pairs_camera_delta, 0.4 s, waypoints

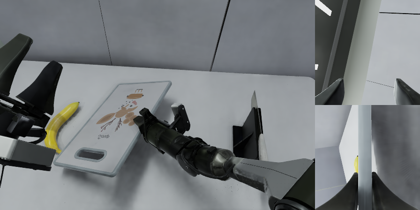R -51 48 692, -60 -28 75, 34 76 55, 10. L -156 -60 327, 47 -86 19, 23 32 92, 56. Camera 710, 0 -58 -82

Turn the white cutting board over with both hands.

R: position x=+6 y=+5 z=+15 rotation rx=+4.1 ry=-2.4 rz=-1.5 grip=-10 | L: position x=+0 y=+0 z=+0 rotation rx=+0.0 ry=+0.1 rz=+0.0 grip=-1
